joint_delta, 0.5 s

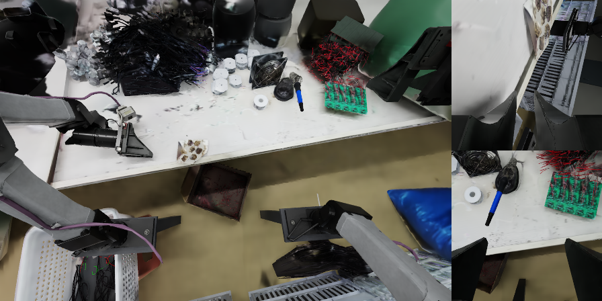R joints -17 57 75 -51 -13 -8, 270 -357 307, 85 -2 -53, -2 -100 0, 87. L joints 15 120 61 -64 63 43, 243 231 33, -1 -92 -38, -13 -38 92, 19. Camera 56 -4 551, 33 -4 -94, -6 -100 2

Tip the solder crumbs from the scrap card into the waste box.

L438508438641549339499
